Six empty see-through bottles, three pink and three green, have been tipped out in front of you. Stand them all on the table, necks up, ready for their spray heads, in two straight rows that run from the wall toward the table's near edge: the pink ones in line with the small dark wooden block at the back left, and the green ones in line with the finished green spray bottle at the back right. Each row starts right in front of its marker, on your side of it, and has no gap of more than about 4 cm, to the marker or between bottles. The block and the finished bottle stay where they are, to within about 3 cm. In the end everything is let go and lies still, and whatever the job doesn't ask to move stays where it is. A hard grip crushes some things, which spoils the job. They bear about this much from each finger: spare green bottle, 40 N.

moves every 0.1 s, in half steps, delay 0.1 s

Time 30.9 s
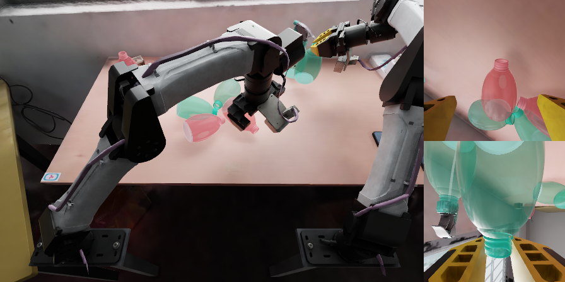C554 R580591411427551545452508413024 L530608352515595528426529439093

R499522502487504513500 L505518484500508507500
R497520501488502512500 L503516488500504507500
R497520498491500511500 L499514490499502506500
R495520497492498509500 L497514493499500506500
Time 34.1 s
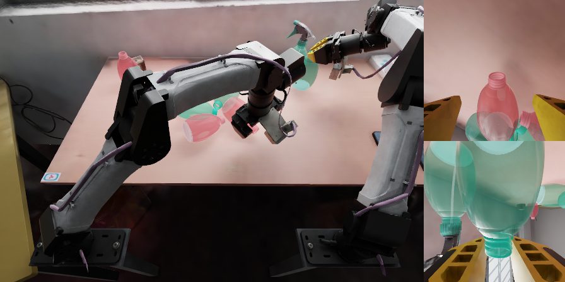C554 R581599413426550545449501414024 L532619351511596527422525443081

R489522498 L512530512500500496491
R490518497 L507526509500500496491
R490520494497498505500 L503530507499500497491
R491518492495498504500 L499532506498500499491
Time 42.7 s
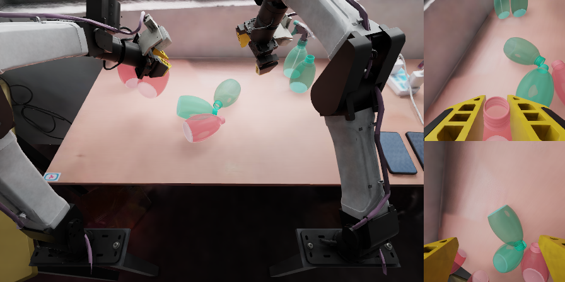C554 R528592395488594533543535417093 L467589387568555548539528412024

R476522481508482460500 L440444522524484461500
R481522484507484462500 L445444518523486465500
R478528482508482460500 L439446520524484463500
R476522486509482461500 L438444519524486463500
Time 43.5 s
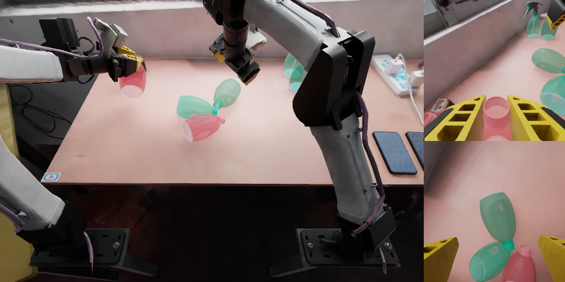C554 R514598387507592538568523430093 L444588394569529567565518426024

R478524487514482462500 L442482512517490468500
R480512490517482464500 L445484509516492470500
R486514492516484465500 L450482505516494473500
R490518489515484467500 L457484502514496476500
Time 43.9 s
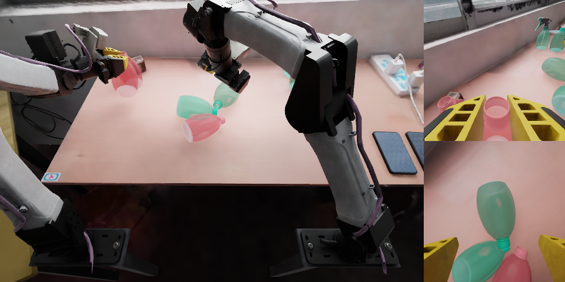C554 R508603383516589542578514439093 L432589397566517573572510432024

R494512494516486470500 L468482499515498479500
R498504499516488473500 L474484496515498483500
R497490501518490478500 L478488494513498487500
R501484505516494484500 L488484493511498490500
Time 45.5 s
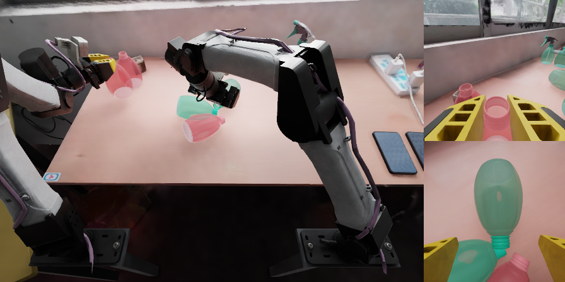C554 R504615379527582550588500452093 L422592399565502576576500435024

R509468505510500495500 L500492493
R509468505510500495500 L500492493
R510468503510500495500 L501492494
R510468503510500495500 L500492493
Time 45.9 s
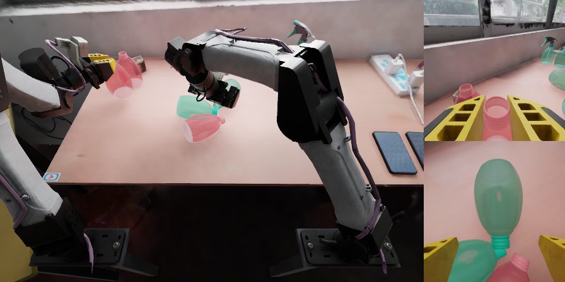C554 R504615379528582551588500452093 L422592399565502576576500435024

R508470502509500496500 L500492493
R506472501508500495500 L501492494
R506474501508500495500 L501492494
R506474501507500497500 L501492494
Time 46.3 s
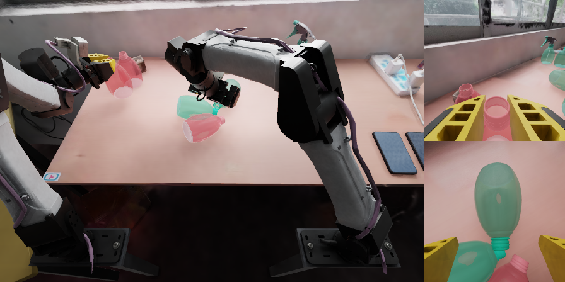C554 R504614379528581551588500452093 L422592399565502576576500435024

R506474501507500497500 L500492493
R506474501507500497500 L500492493
R506474501507500497500 L501492494
R506474501507500497500 L500492496
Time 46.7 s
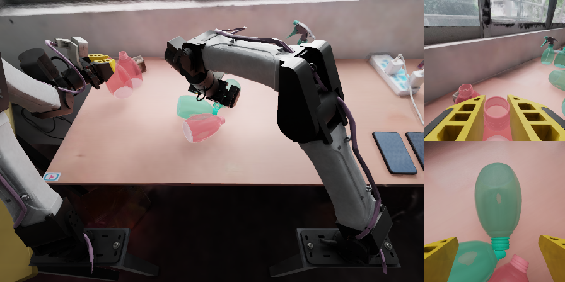C554 R504614379528581551588500452093 L422592398565501576576500435024

R506474501507500497500 L500494496
R504476500507500497500 L500494496
R504482500 L500494496
R503490499 L500494496
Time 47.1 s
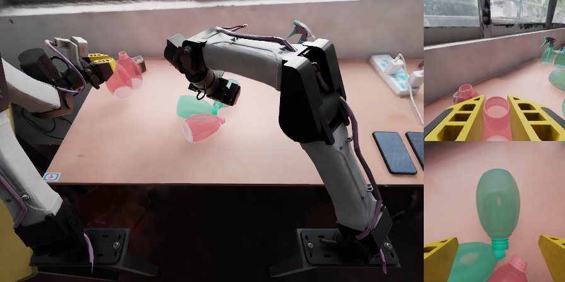C554 R504611380529579554588501452093 L422591398565501576576500435024

R504500498 L500494496
R504502498 L500494496
R504502498 L499492497
R504502498 L501492498
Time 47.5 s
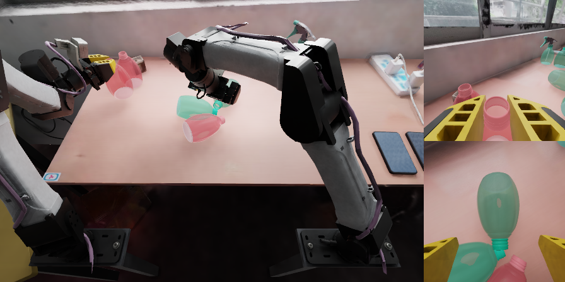C554 R504610380529579554588501452093 L422592398565501576576500435024

R504502498 L500492500
R504502498 L500492500
R504502498 L500492500
R510522511499498497500 L500508500
R517540526502496497500 L501522503
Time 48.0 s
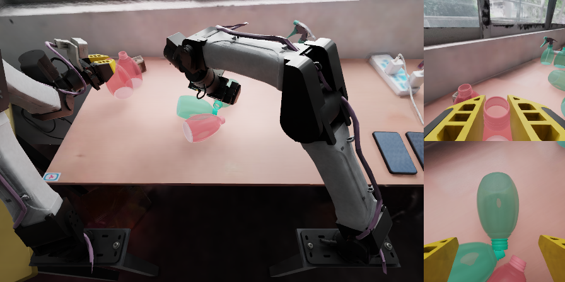C554 R505611380529579554588501452093 L422592398565500576576500435024

R520556540 L501536503
R520554549 L502542504
R516546551507500504500 L502534504
R507538539 L502516504
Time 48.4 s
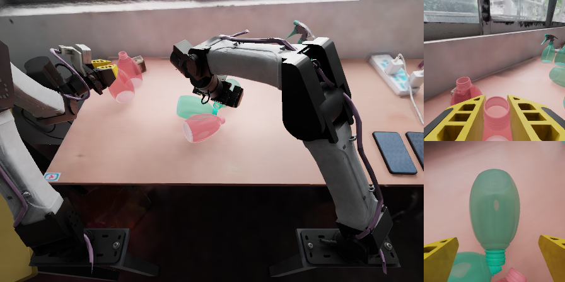C554 R508616383530578555589499454093 L422597398565501576576500435024

R504544528 L503510502
R503544525 L503510502
R504550524 L503514502
R507552520 L503516502
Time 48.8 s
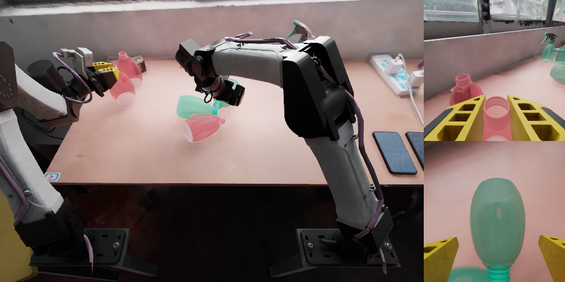C554 R509618386528577557589502454093 L422599398565500576576501435024

R509556520 L502514501
R510560518495502497500 L502512501
R509562517493502496500 L502512501
R509566517492502498500 L503514502
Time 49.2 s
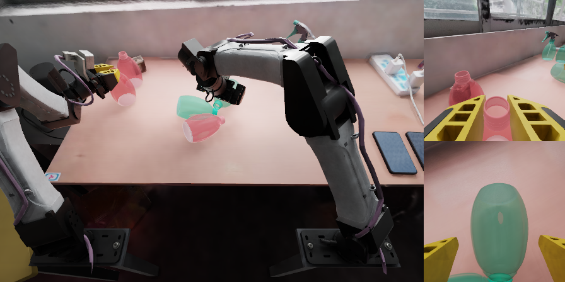C554 R509619389528576559589503454093 L422600398565500576576501435024

R506560513494502499500 L503510502
R503548514 L503508502
R501544510 L503504502
R502544508 L503504502
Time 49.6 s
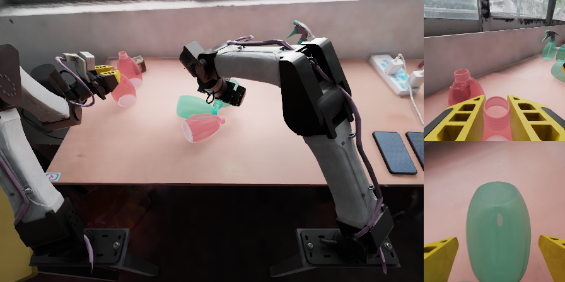C554 R510621390528576558589502454093 L422601398565500576576501435024

R503544507494500499500 L502506501
R503544507494500499500 L502506501
R501546505494500499500 L501506503
R503546507494500499500 L501504503
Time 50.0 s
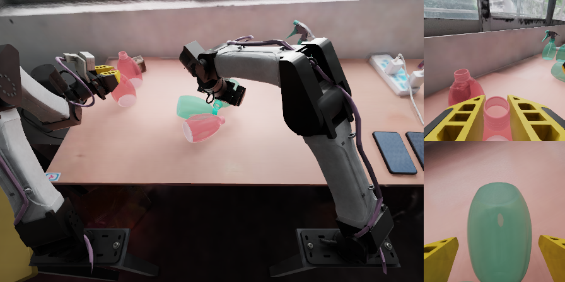C554 R510621390528576558589502454093 L422601398565500576576501435024

R504546505494500499500 L501504503
R504546505494502499500 L501504503
R504546505494502499500 L501504503
R504544505494502499500 L501504503
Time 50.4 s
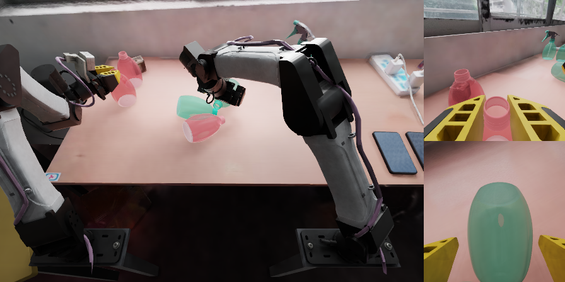C554 R510621390528576559589502454093 L422601398565500576576502435024

R504544505494502499500 L501504503
R504544505494502499500 L502504501
R504544505494502499500 L502504501
R502544504494502499500 L502504501
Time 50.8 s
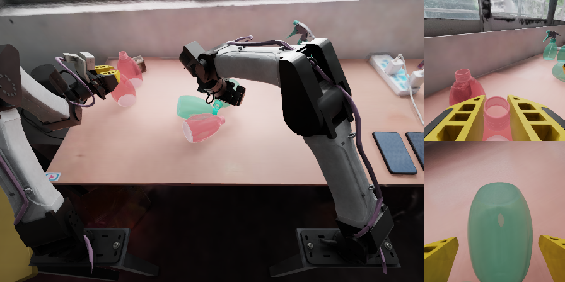C554 R510621390528576558589502454093 L422601398564499577577501436024

R502540504494502499500 L502504501
R501526503 L502504501
R498512503 L502504501
R497506505 L502504501
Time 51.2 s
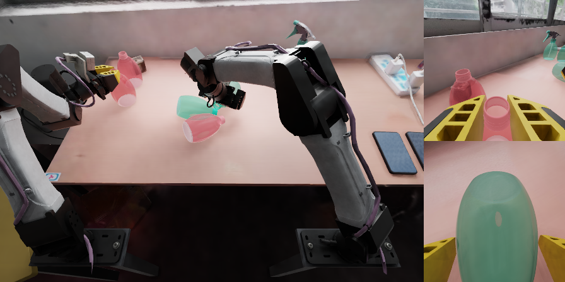C554 R511626390530577556589499454093 L422601398564499577577501436024

R497506505 L502504501
R497506505 L502504501
R497506505 L500504500
R497506505 L500504500
R495506504
R496506502 L502504501
R495502501
R495502501
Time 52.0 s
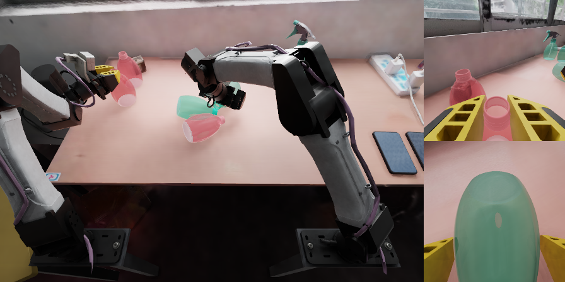C554 R511626390530577556589499454093 L422601398564499577577502436024

R495500501
R495500501500500504495 L500504500498502499540
R496500500500500504495 L500504500498502499540
R496502500501500503491 L500500500498502499540
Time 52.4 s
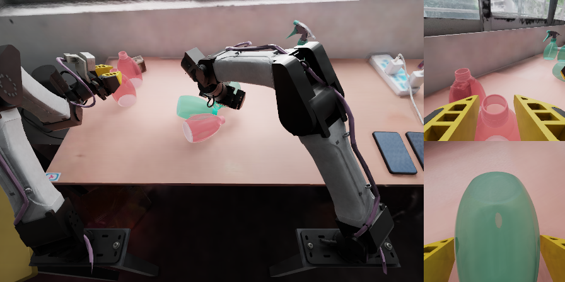C554 R511626390530577556589499454090 L422603398564500577577501436051

R496502500499500502491 L500490500502500501531
R496502500499500502491 L500484500503502502523
R496502500499500502491 L500484500503500502508
R497502498499500502491 L500482500
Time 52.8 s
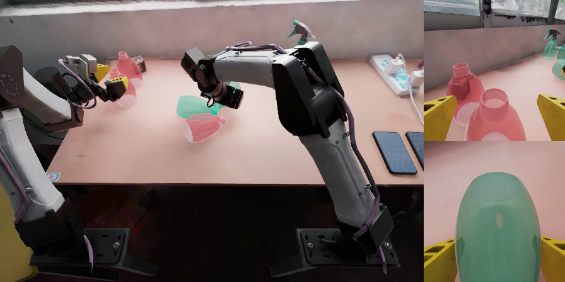C554 R511626391530577556589499454078 L422604398564501577577499436093

R497502498499500502491 L498482499
R497502498499500502491 L498480499
R497502498499500502491 L498480499
R497502498499500502495 L498480499
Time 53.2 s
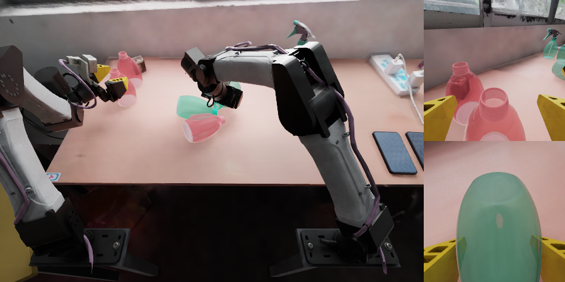C554 R511626391530577556589499454074 L422604398564501577577498436093

R497502498499500502495 L498480499
R500484500497502505495 L494464494
R503468499493504508506 L489450491503500507500
R514448499487508513500 L491432492501500510500
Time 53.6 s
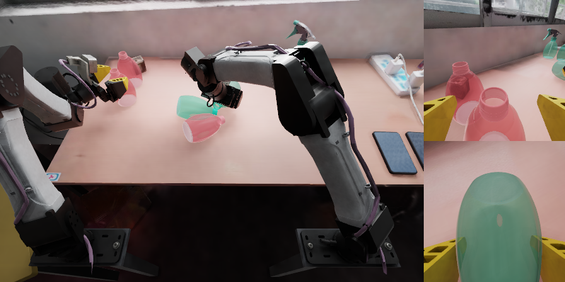C554 R511626391529578556589500454074 L422604398564502577577498436093

R529438499483514517500 L497418493501500514500
R545444492475518522500 L503420499498498520500
R554452484469522524500 L510428506494496522500
R560464473466522526500 L522434511489494526500
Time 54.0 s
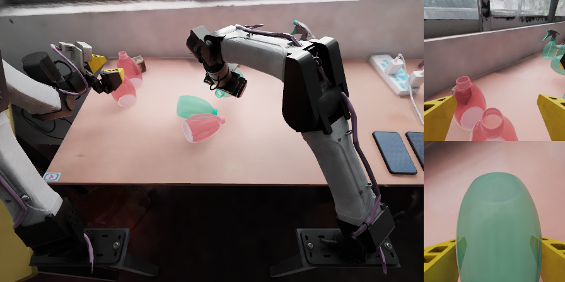C554 R514616393524584549585507447074 L423594398563507577577502436093

R557470467465522528500 L536440510486496527500
R557478460464520529500 L546450504481496531500
R554470460467520532500 L551458500480494533500
R554464460470522534500 L557468495476492537500
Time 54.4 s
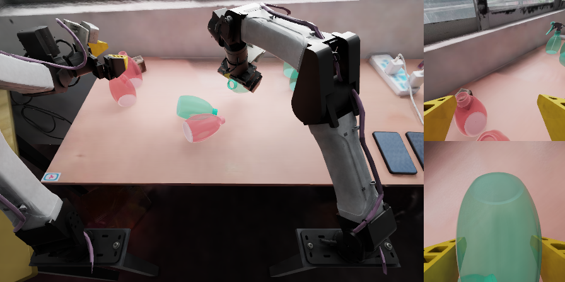C554 R525613391517594530575508434074 L431585400560521577577508437093

R553452462474522536500 L564472490472492539500
R550442463477522538500 L569476483470492543500
R549432462481520540500 L568482476468492546500
R528434468490514532500 L540488475477492535500
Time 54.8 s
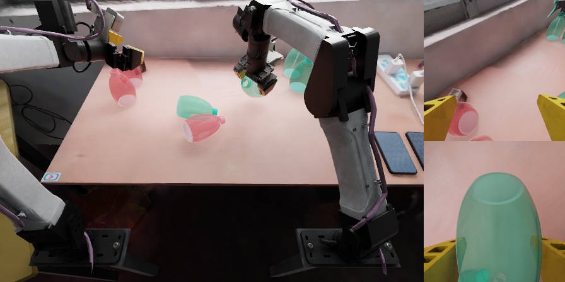C554 R536613388505599514564508424074 L445582400554543573575514436093

R530438466490514532500 L536494471476490537500
R535450461488514532500 L539496465475490538500
R526464460486510527500 L530486474481492531500
R535466461485512528500 L544484470481494531500
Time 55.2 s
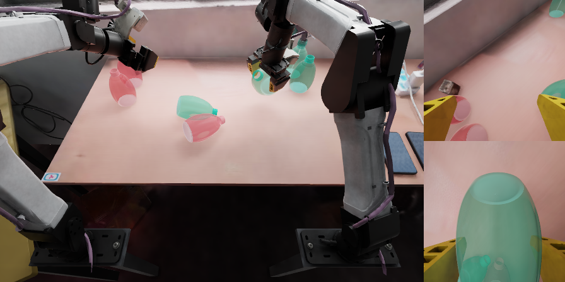C554 R541608387493599510557512419074 L453583396545559567574518435093

R540464461487514529500 L544502466477492535500
R528464461489510526500 L530506474480492530500
R534460460490512529500 L540514468477494531500
R535460458489512531500 L540524461473490533500
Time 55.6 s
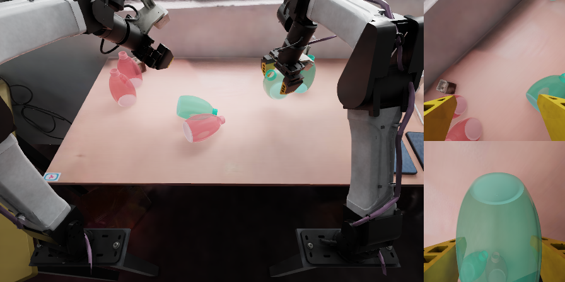C554 R549608384483599503547511413074 L463582391535570562570523433093

R527466458491510527500 L530518469477490531500
R528466456491510527500 L540518461477490531500
R531468456491510530500 L538520455476488532500
R525468459492508528500 L531518460478488529500
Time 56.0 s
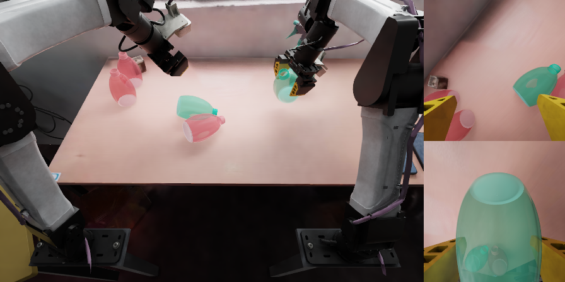C554 R556607380472596499538510408074 L472585386523581553566527430093

R526468457492508528500 L535524453479488532500
R527470455493510531500 L532528447478486533500
R523470453494508529500 L528526449480486533500
R526470453493510531500 L531530444482486534500
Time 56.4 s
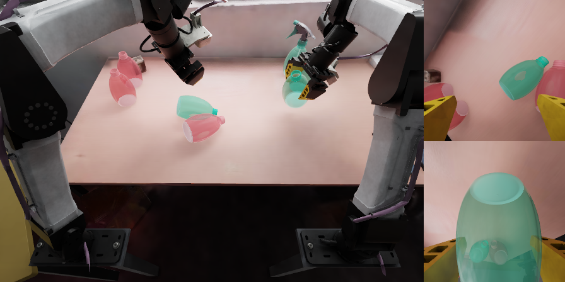C554 R564608376459591496527508404074 L483590378508589544562530428093

R525470454494512529500 L527532439484486535500
R522470452494510529500 L524532440486486536500
R522472452494512529500 L524534437489488538500
R522472452494512529500 L519536434491488539500
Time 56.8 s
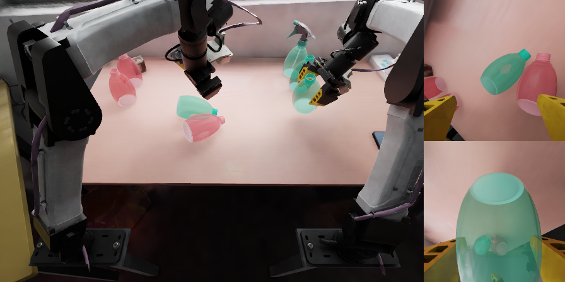C554 R570608372450587496519506402074 L491595370494592538558534426093

R522474452495512532500 L515536432492488540500
R517476452496512530500 L511536434495490539500
R511476455495510527500 L503532444499490537500
R503474460497508524500 L494526452501492533500
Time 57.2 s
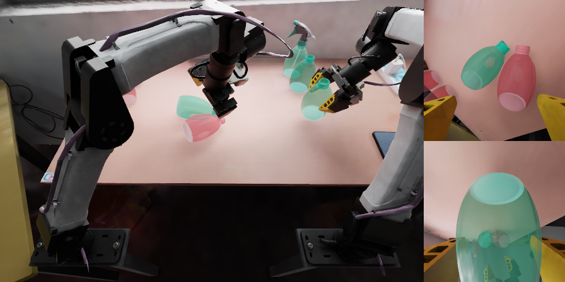C554 R577610367441580497509503400074 L498602360478591535552541425093

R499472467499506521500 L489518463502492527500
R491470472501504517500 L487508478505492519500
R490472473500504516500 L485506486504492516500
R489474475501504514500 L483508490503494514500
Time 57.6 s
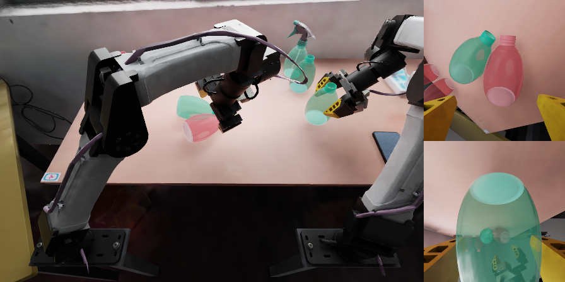C554 R580611365435576498504501400074 L500606354468588535547546425093

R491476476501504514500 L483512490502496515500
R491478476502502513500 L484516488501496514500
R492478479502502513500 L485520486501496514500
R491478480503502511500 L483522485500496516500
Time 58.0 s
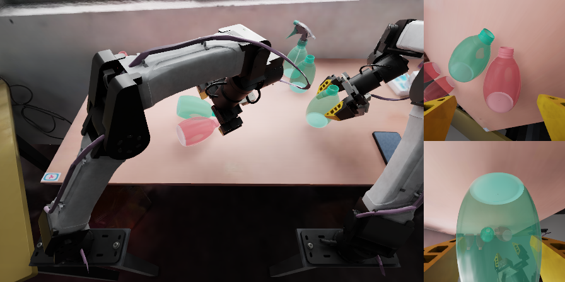C554 R581612363433574498502499400074 L500607352466587536546549426093

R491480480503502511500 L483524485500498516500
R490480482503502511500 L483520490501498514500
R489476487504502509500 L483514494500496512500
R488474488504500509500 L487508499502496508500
